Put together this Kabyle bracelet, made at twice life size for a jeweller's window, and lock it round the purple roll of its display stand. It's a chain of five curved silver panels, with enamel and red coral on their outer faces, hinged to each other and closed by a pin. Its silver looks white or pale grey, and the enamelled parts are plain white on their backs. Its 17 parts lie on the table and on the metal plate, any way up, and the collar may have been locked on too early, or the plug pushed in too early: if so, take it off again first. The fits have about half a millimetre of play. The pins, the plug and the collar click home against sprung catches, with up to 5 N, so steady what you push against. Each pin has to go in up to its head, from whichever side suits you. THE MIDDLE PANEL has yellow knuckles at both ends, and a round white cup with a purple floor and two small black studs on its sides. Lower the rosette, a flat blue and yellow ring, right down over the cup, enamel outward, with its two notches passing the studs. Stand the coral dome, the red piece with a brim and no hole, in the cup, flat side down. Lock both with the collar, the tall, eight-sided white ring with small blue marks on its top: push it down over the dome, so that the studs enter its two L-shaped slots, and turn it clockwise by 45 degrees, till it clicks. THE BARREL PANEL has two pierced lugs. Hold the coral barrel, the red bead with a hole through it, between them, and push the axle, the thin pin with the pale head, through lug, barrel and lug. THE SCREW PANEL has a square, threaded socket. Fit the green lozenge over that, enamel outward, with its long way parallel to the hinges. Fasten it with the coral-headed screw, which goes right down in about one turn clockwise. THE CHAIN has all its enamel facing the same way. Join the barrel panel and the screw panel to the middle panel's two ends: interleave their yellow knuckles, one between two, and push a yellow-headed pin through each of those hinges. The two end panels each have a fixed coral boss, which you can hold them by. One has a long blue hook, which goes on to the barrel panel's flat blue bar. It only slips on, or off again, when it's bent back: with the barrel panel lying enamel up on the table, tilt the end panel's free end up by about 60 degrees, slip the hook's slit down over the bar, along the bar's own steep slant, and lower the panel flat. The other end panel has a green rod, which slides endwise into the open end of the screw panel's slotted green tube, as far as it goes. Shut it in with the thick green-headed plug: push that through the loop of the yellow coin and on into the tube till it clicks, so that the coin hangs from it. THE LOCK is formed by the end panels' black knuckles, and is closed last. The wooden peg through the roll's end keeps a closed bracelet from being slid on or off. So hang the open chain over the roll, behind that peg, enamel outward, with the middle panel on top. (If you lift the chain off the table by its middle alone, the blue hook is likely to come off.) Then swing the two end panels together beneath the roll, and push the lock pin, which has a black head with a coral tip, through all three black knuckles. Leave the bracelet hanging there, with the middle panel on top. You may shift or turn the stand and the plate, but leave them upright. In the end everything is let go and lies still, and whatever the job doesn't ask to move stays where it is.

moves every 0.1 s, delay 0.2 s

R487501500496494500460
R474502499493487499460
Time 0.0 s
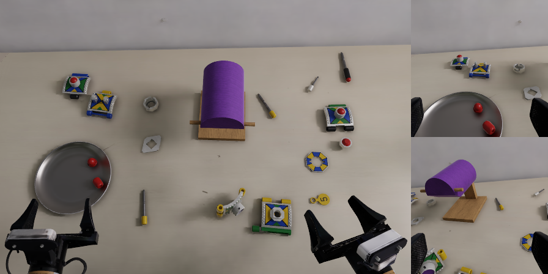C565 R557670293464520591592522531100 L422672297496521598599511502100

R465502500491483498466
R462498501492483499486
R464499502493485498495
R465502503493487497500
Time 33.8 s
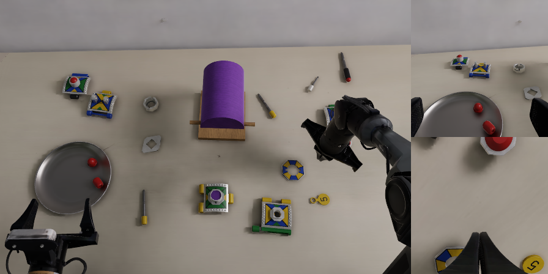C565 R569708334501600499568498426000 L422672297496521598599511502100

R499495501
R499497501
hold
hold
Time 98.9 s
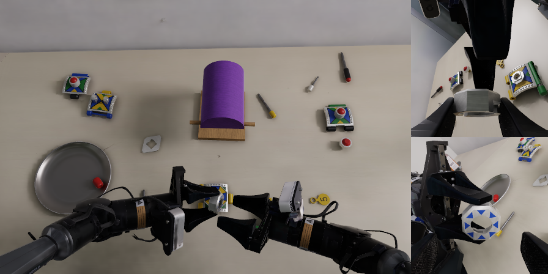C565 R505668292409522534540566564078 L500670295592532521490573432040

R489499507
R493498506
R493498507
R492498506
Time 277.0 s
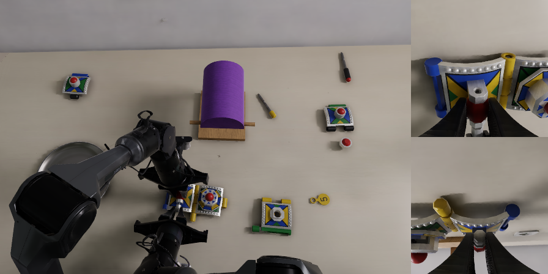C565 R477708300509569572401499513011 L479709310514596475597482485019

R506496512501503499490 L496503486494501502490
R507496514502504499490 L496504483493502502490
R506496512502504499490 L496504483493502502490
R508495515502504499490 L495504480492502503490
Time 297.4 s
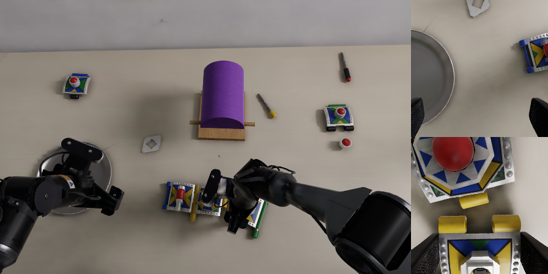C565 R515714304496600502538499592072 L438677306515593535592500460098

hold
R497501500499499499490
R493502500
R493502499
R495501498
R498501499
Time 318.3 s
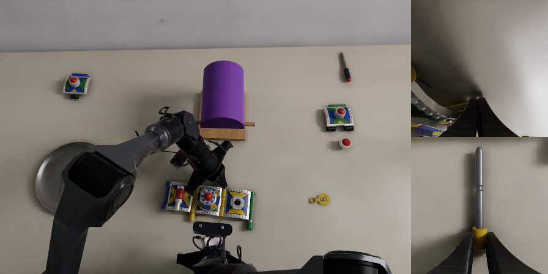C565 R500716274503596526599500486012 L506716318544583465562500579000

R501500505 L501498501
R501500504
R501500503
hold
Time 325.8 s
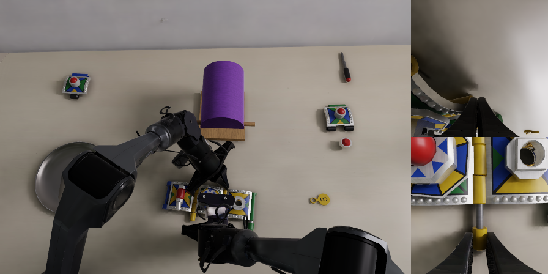C565 R503716290507597524599497484012 L507715317545582464563500577000

R498498520503499501490 L495509483494504503500
R497497519503499501490 L495509484494504503500
R496497518503498501490 L495509484494504503500
R496497521503498501490 L494509482494504503500
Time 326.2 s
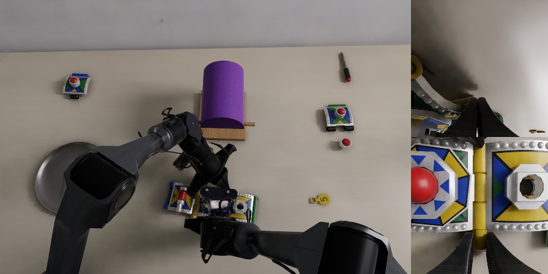C565 R504716293507597525599497483012 L507715315544581462565501576000

R496496524503499501490 L494509482494504503500
R497496526503499502490 L494509482494504503500
R497496525504499502490 L494509481493505503500
R496496523504499502490 L494509479493505503500
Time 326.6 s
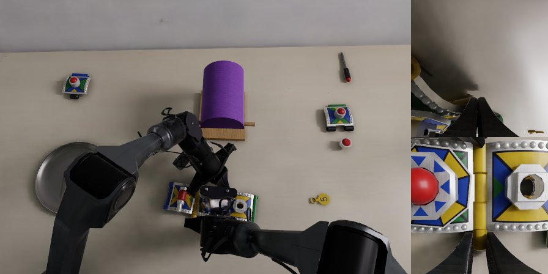C565 R504716293508597524599496484012 L507715316545581463564500577000

R496496522504500502490 L494508478492505503500
R496496521504500502490 L494509478492505503500
R496496521504500502490 L494509478492505503500
R496496521504500502490 L494508478492505503500
R496496521504499502490 L494509478492505503500
R496496521504499502490 L494509478492505503500
R496496521504499502490 L494509478492505503500
R496496521504500502490 L494508478492505503500
R496496521504500502490 L494509478492505503500
R496496521504500502490 L494509478492505503500
R496496521504499502490 L494509478492505503500
R497497516503499502490 L495507484494504503500
R497498512502500502490 L497505489496503502500
R497499510 L497504492497502502500
R497499510 L497505492497502502500
R498499507 L498504494498502501500
R498500505 L499503497499501501500
R498500503501499502490 L499502500
R498500501 L500501502500500501500
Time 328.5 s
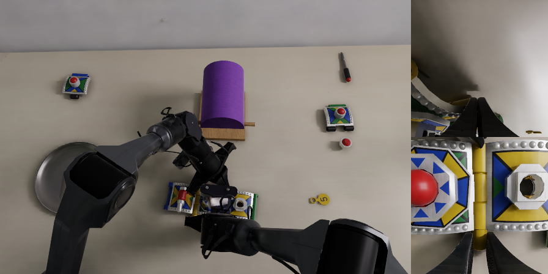C565 R504716294507597524599497484012 L507715316545582463564500577000

R499501499 L500501505501500500500
R499501499 L500502506
L499503505
R498501501 L498503504
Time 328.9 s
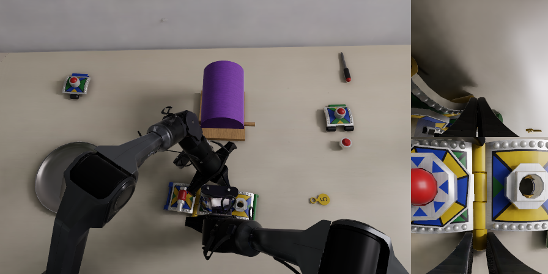C565 R504716293506597525599498485012 L508715317545581463564499577000

R498501501 L498504503
R498501501 L498504503
R498501501 L498504503
R499501501 L498504502
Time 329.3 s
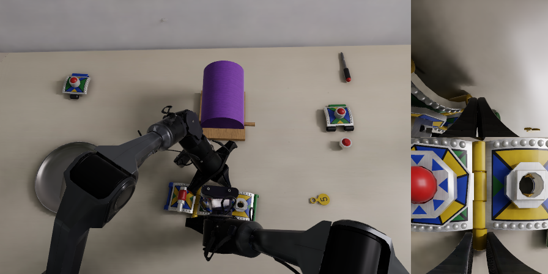C565 R504716293506597525599498484012 L508714317545581464564499577000

L498503502
L499502501
hold
hold
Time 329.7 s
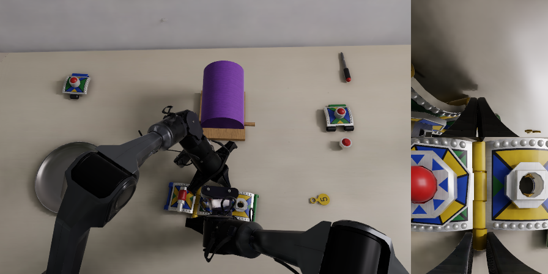C565 R504716293506597525599498485012 L508715317544582463565499576000

hold
R500500500499500500523 L500496504
R500500500499500500523 L501492507
R499488499499500500518 L501482506
R499475498 L500473503
R498471498 L499478500
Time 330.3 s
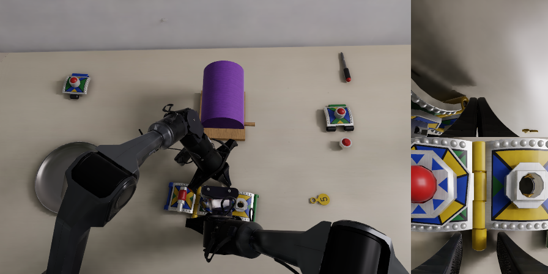C565 R504716293506597525599498485034 L509714319545582464564498577000

R497473499 L499483500
R497480500 L499490500
R497483500 L499493500
R496484499 L500494500
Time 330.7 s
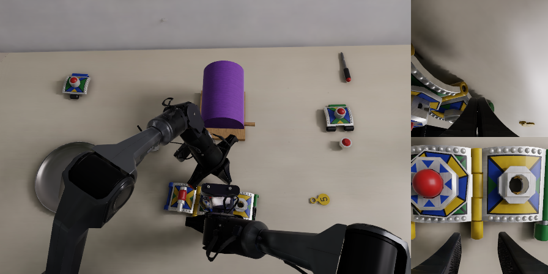C565 R505710293506597525599497485034 L508710319544582463564500577000

R496484499 L500496500
R496484499
R496486499
R496489499
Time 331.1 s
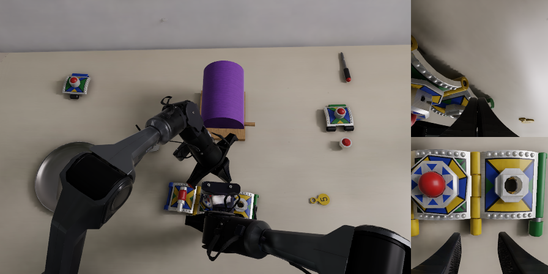C565 R505707293507597525599497485034 L508708319544582463564499576000

R495491499
R495492500
R495493500
R496494499
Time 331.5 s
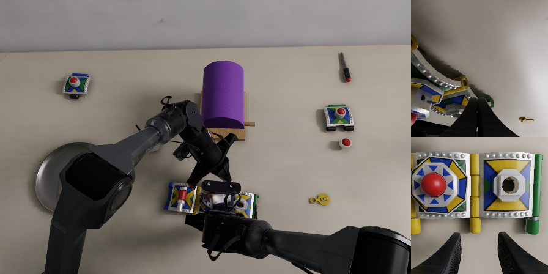C565 R505705293507597525599497485034 L508708319544582463564499577000

R498497499
hold
hold
hold
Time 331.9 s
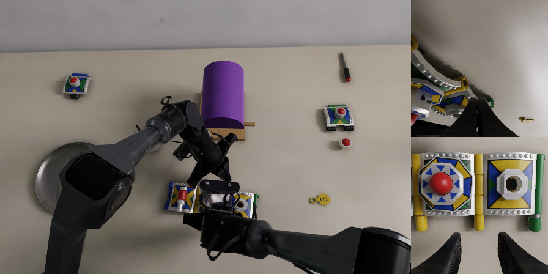C565 R504704292506597524599498485034 L508708319544582463564499577000

L485498500
L470497500
L458496499
L468499498
L468500497500501501500
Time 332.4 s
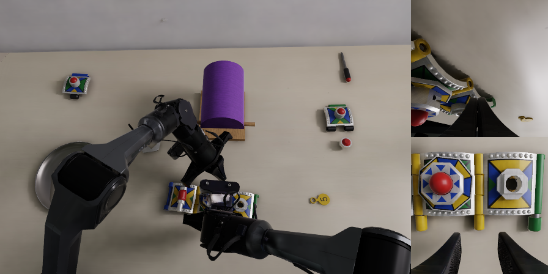C565 R504704293506597524599498485034 L501706320545582465563499577000

L464499496501502501500
L458498495501503500500
L468499496
L470499496504509499540
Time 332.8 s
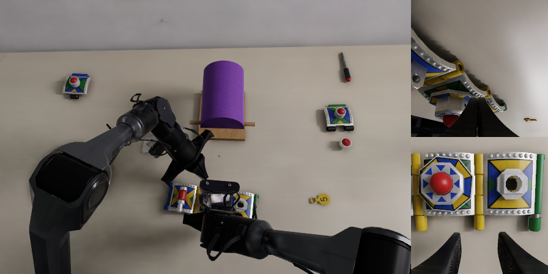C565 R504704293506597524599498485034 L490705321545582465564498577000

L468498495508515499540
L470498494511520498540
L473498495512521498537
L479499495512522498524
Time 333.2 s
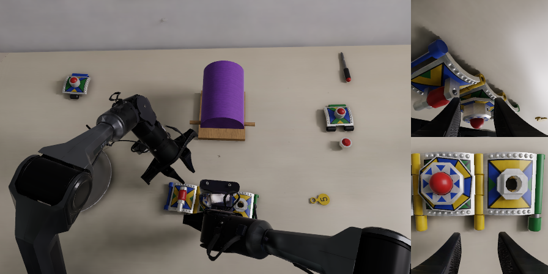C565 R504704293506597524599498485034 L480703321542584467572490568044

L483499495512522498510
L485499495511522499500
L485500496511522499500
L485500496511522499500
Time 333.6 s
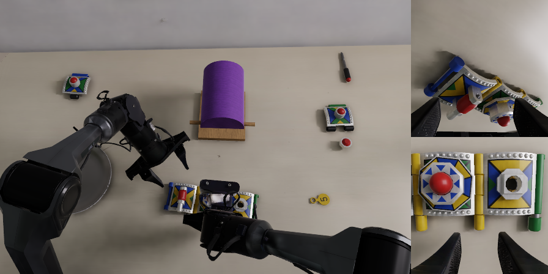C565 R504704293506597524599498485034 L474701320538588470586480547068

L485500496511522499500
L485500497511522499500
L485500499511522499500
L485500501511522500500
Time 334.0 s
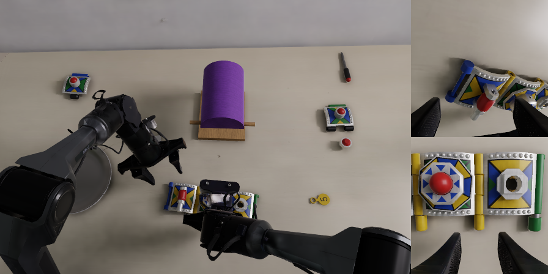C565 R504704292506597524599498485034 L470700319532590472594474523068

L486501502511523500500
L487501504510523500500
L488502505510523500500
L488502508510523500500
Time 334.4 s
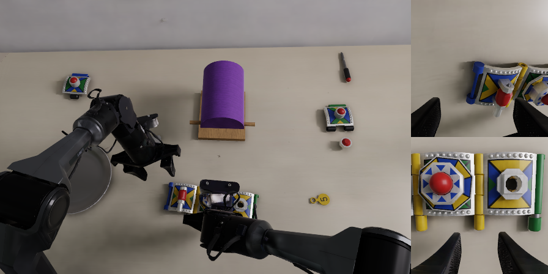C565 R504704292506597524599498485034 L466699320527593475596471496068

L490501510511523500500
L491501514511523500500
L492501517511523500500
L493502520511523500500
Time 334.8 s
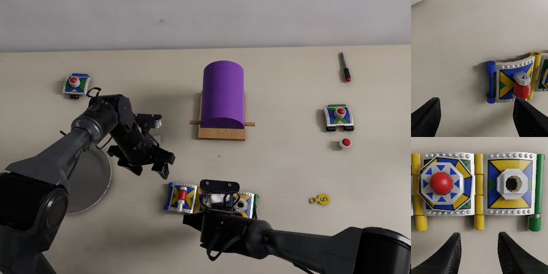C565 R504704292506597524599498485034 L462699321521595477591473469068

L494503521511523501500
L495506522510524501500
L495508523509524501500
L496509524508524502500
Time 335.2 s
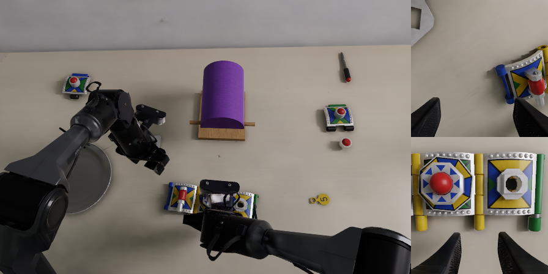C565 R504704292506597524599498485034 L459698326516597483580477445068

L496509524508524502500
L496508524508524503500
L496508524508524503500
L496508524508524503500
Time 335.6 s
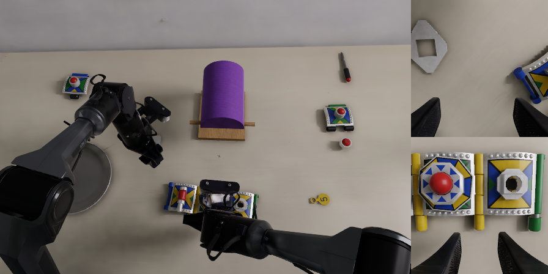C565 R504704292506597524599498485034 L458699333511599488563484424068

L497508524507524503500
L499508517505517502500
L500507516504516503500
L500507515504515503500
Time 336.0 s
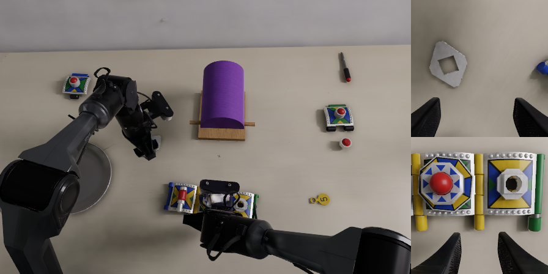C565 R504704292506597524599498485034 L456700340506600493543491410068

L500507515504515503500
L501507510502511502500
L501507509502510502500
L502507509502510501500
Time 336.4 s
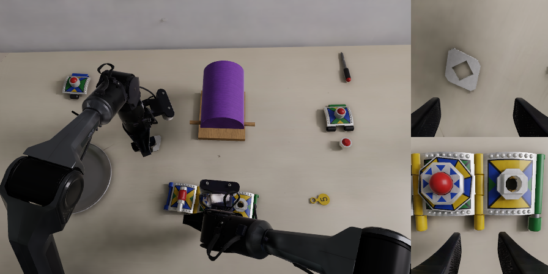C565 R504704292506597524599498485034 L455700344503600496531495405068

L502507510502511502500
L502507511502512502500
L501507510502510502500
L502507507502507501500
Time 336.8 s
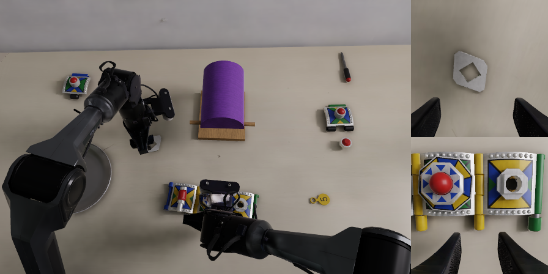C565 R504704292506597524599498485034 L455700346502600498522498402068

L502507504501504501500
L503506503
L503506502
L503507502
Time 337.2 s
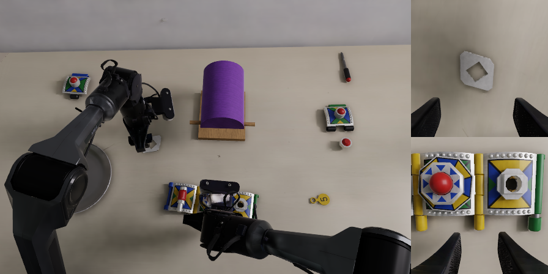C565 R504704292506597524599498485034 L454700348501600499517499401068

L503507502
L503505502
L502503502
hold
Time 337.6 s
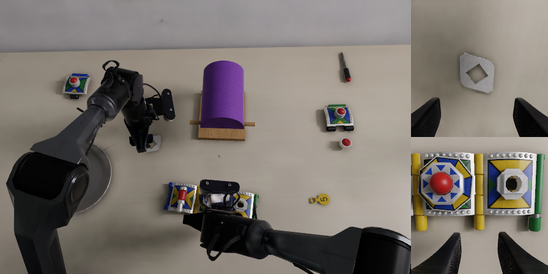C565 R504704292506597524599498485034 L455702348501600499516499401068

hold
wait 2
L501515500
L502530500
L501528499
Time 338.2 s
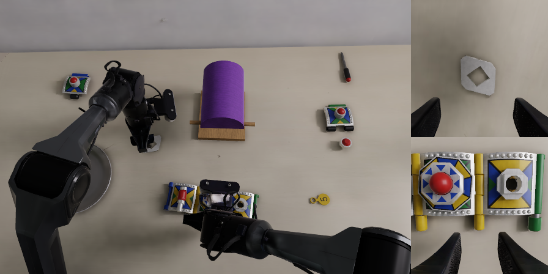C565 R504704292506597524599498485034 L455702349501600500515500401068

L501530496
L501531496
L501528496
L500524495
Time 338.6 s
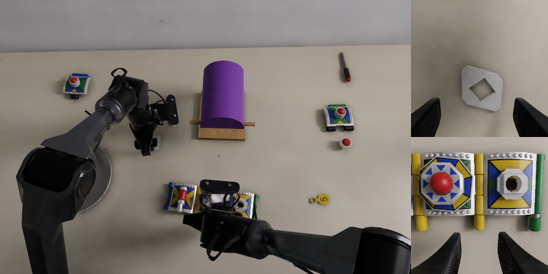C565 R504704292506597524599498485034 L456712349501600501515500401068

L499514495
L498507496
L498504495
L498503495
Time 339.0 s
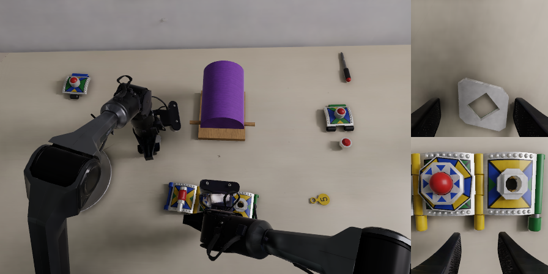C565 R504704292506597524599498485034 L456717349501600501515501401068

L498503495498500500460
L498503495498500500460
L498503495498500500460
L498503496498500500465
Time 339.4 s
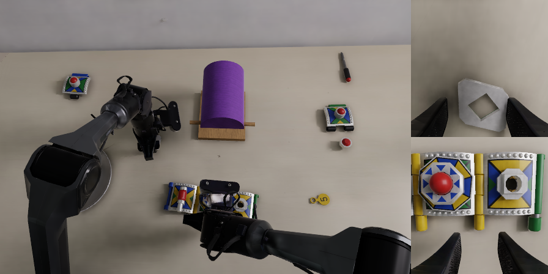C565 R504704292506597524599498485034 L456717349501600501514500401035

L498503496498500500478
L499502496
L499502496
L499502496
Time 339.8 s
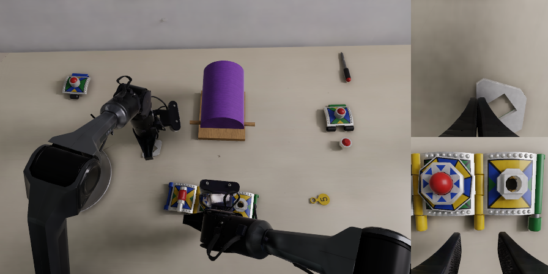C565 R504704292506597524599498485034 L456717350501600502514501401000

L500502496
L500491496
L500479496
L500469497
L502460503
L503464510505499498500
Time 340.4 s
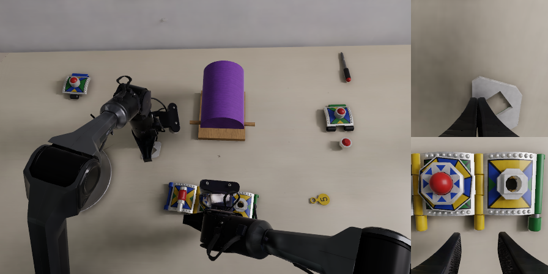C565 R504704292506597524599498485034 L455716346499600495514495401000

L504473513507499498500
L504482512506500498500
L504485512506500498500
L504485512506500498500
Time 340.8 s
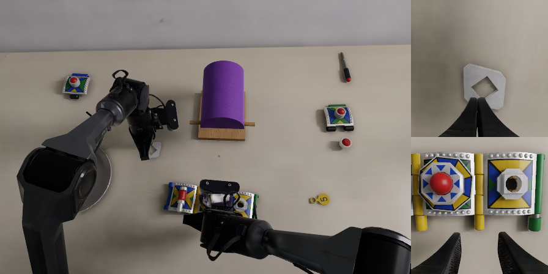C565 R504704292506597524599498485034 L455710345499600494514495401000

L504485512506499498500
L504487511505499498500
L503491508504500499500
L502496504
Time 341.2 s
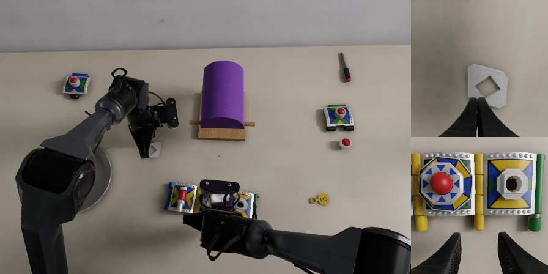C565 R504704292506597524599498485034 L456708347500600498513498401000

L501499502
hold
L500500501500500500540
L499501501500500500540
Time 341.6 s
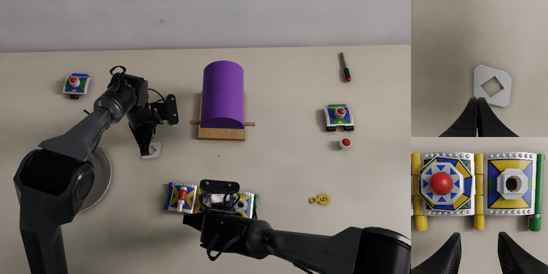C565 R504704292506597524599498485034 L456707348501600499513499401000

L499501500500500500540
L500501500500500500537
L500501499500500500524
L500501499500500500510
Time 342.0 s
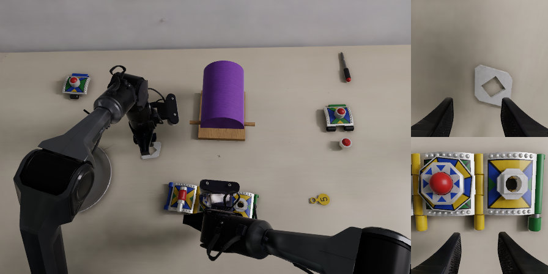C565 R504704292506597524599498485034 L456706348501600499513499401058

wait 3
L499492499
L499484498
L499485498
L499489499
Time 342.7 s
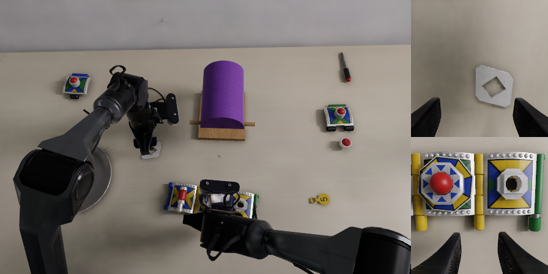C565 R504704292506597524599498485034 L456705348501600500513500401067

L499494500
L499497500
L500497501
L500498501
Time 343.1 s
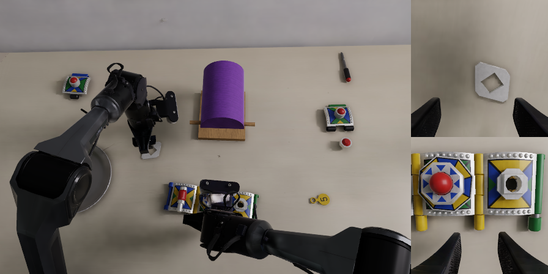C565 R504704292506597524599498485034 L456703348501600500513500401067

hold
hold
hold
hold
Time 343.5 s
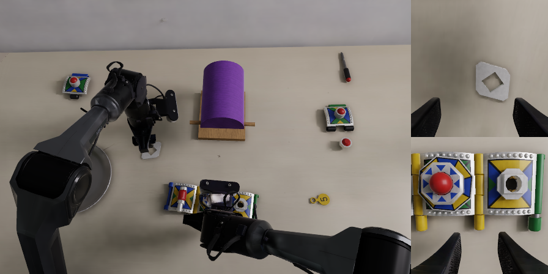C565 R504704292506597524599498485034 L456702348501600500513500401067

L499512493
L499522488
L499525486499500500500
L501524491
L501521495
